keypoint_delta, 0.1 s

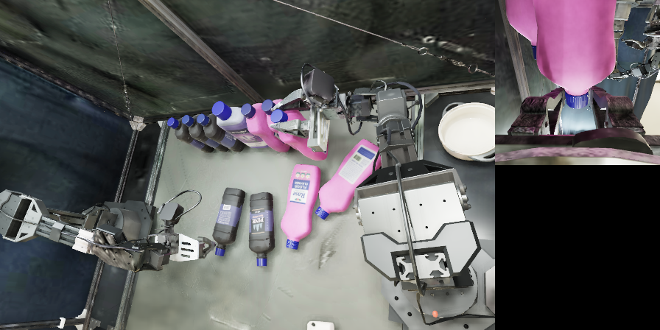R -265 562 325, -99 -6 14, -14 0 -99, 30. L -580 738 103, 9 97 24, -99 6 15, 53. Camera 823, -48 81 34, 86 51 0

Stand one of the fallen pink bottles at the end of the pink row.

R506509515497493472506493531 L505504489499499510507498503
